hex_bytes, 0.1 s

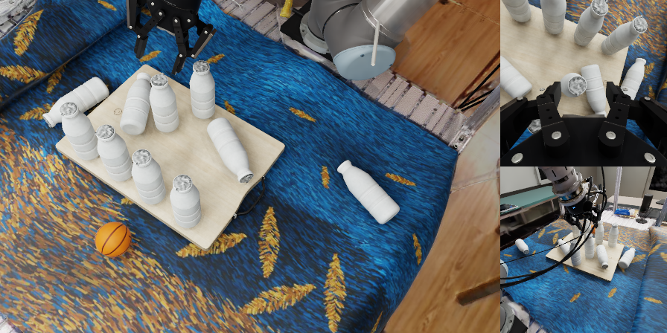R -127 562 528, -33 89 -32, -93 -24 29, 61. Camera 765, 5 87 50, 100 -6 0

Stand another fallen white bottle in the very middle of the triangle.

75C83C84C8358147574CD
